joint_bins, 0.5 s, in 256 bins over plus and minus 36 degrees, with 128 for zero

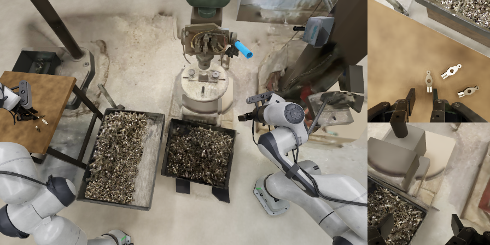R joints 5 -63 7 -162 2 126 10, 350 -414 392, 47 -1 -89, -3 -100 -1, 87. L joints -13 23 33 -60 -12 82 105, 643 576 498, 3 -1 -100, -100 -1 -3, 30. Camera 6 10 1319, 40 -10 -91, -31 -95 -4

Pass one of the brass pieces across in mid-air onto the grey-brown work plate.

128 128 128 128 128 128 128 254 127 127 128 124 129 130 126 88
